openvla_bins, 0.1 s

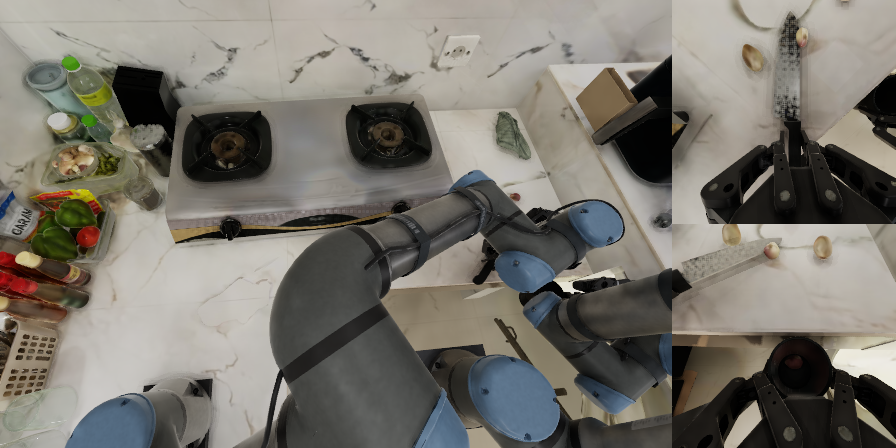R 564 191 817, -11 -13 99, 99 -11 10, 70. L 402 99 773, -6 33 94, 73 66 -18, 26. Camera 754, 5 -42 -91

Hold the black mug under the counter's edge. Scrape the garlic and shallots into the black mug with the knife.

129 128 128 128 128 128 87 128 128 128 128 129 129 1
